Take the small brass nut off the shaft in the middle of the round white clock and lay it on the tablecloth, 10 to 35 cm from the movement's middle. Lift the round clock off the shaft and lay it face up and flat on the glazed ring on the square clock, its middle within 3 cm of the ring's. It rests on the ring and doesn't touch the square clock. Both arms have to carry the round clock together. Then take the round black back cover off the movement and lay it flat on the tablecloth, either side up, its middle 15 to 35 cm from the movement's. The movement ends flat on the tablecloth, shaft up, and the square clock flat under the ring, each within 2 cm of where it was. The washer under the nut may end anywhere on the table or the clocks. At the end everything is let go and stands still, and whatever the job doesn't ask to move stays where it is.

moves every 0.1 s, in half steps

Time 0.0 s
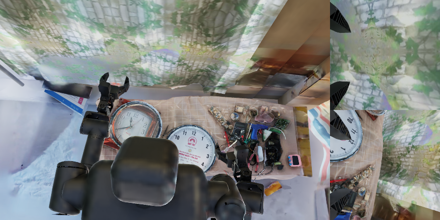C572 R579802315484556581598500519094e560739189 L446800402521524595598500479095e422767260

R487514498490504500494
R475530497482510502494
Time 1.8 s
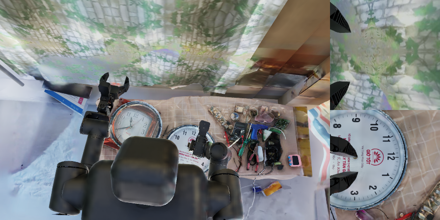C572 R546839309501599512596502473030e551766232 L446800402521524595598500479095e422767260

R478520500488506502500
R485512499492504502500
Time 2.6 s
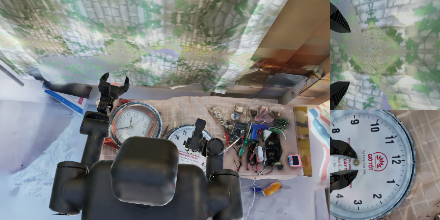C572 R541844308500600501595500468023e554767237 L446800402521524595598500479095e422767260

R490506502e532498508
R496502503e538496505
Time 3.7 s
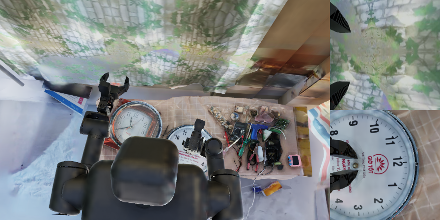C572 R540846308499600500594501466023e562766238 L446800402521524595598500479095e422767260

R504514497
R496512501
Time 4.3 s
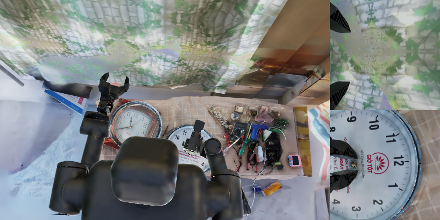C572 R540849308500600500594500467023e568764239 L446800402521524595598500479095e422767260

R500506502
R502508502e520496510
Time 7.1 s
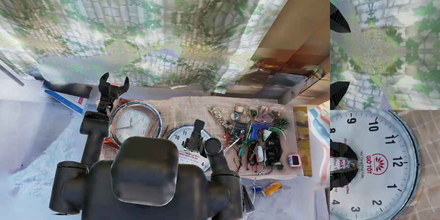C572 R540849308499600501594501467017e571764240 L446800402521524595598500479095e422767260

hold
R504500497
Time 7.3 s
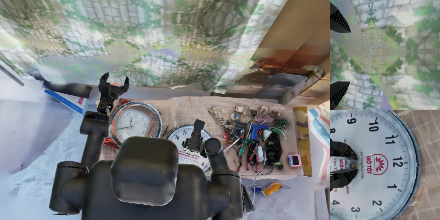C572 R540849308499600501594501467018e571764240 L446800402521524595598500479095e422767260

R504500497
hold
R504502499
R504504499
R502504500
hold
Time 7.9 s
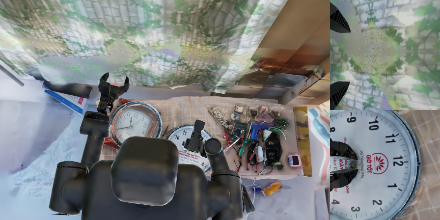C572 R540849308499600501594501467018e571764240 L446800402521524595598500479095e422767260

R500500500500500500487
R500500500500500500487
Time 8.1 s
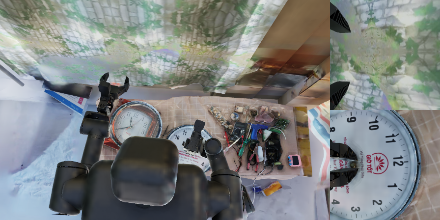C572 R540849308499600501594501467013e571764240 L446800402521524595598500479095e422767260

R500500500500500500491
hold
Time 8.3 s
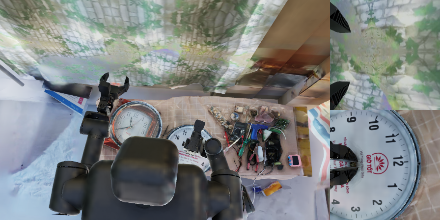C572 R540849308499600501594501467011e571764240 L446800402521524595598500479095e422767260

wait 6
R500488500
R500476500
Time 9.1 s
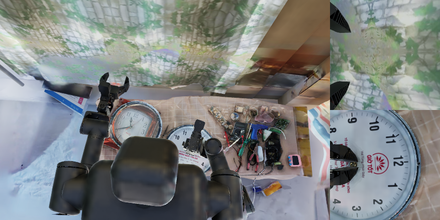C572 R540847308499600500594501467011e571764240 L446800402521524595598500479095e422767260

R499462506
R496454511
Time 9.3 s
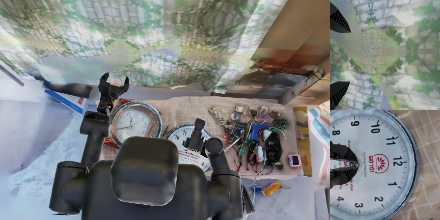C572 R540843308500600500594500467011e572763240 L446800402521524595598500479095e422767260

R481468537502502500490e508500531
R467484560504504499490e501502555
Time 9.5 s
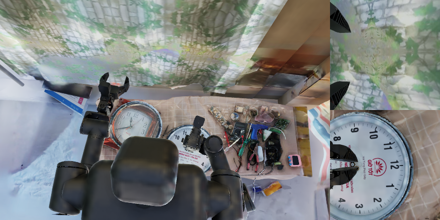C572 R538841312500600501594501466011e572764243 L446800402521524595598500479095e422767260

R470490563
R467494560504502499490
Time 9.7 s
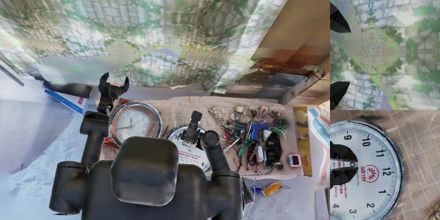C572 R535840319500600502594500465011e570764249 L446800402521524595598500479095e422767260

R464496564
R462496565504502499490e489496566
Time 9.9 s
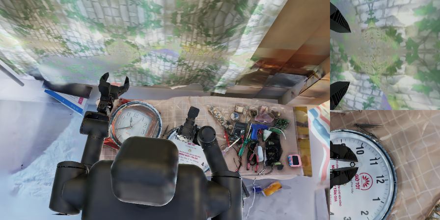C572 R531840325500600503593501464011e568764254 L446800402521524595598500479095e422767260

R465494568504504497490e494492569
R467494566
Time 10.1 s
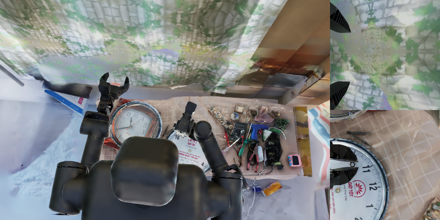C572 R528839331501600504593500463011e567764261 L446800402521524595598500479095e422767260

R464494564504502499490
R464494564
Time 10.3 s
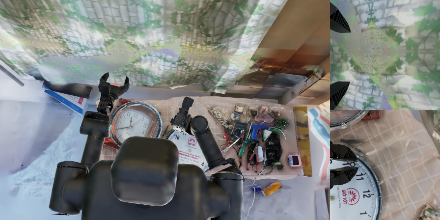C572 R525839338502600505593500462011e564763267 L446800402521524595598500479095e422767260

R462496565504504499490e483482569
R465494566e488476570
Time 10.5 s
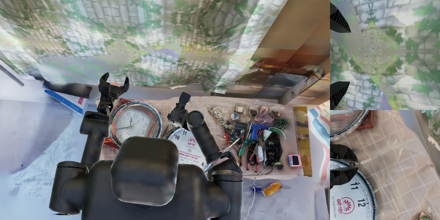C572 R521839344502600506592501460011e562761273 L446800402521524595598500479095e422767260

R472510561504502497490
R471522557
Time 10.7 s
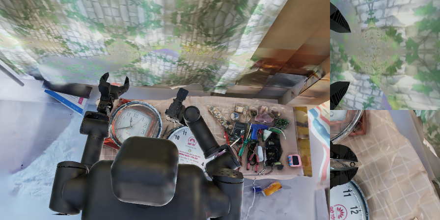C572 R518840350502600507591501459011e559759279 L446800402521524595598500479095e422767260

R477518537
R492524520
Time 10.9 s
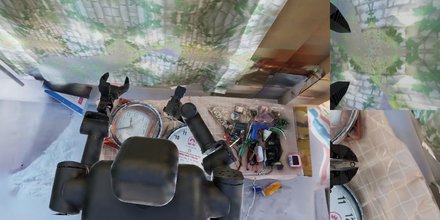C572 R516842354502600507591501459011e557758283 L446800402521524595598500479095e422767260

R495534507e503486524
R498534500e506486521
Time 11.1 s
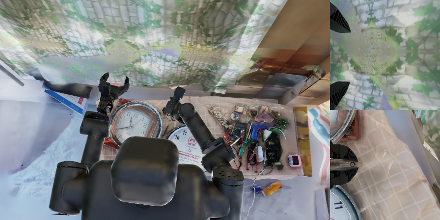C572 R515846354502600507591501459011e556757285 L446800402521524595598500479095e422767260

R505526505
R503516504
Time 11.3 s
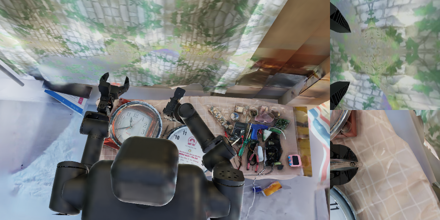C572 R516849354503600507591500459011e556756286 L446800402521524595598500479095e422767260

R498512502
R495512503
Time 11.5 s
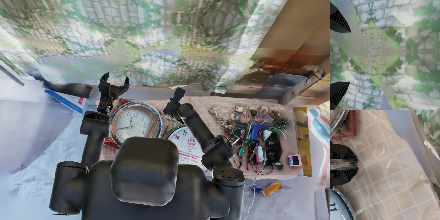C572 R516850354503600507591500459011e556755287 L446800402521524595598500479095e422767260

R496512503
R498510502e505492513
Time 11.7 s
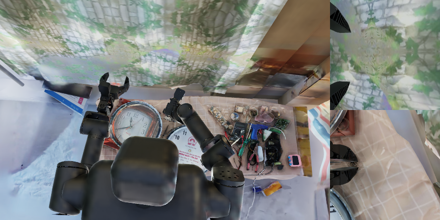C572 R516851354502600507591501459011e555755287 L446800402521524595598500479095e422767260

R498510502e507490513
R505512503
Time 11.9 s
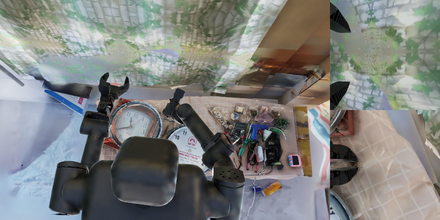C572 R516853354502600507591501459011e556754289 L446800402521524595598500479095e422767260

R500508502
hold
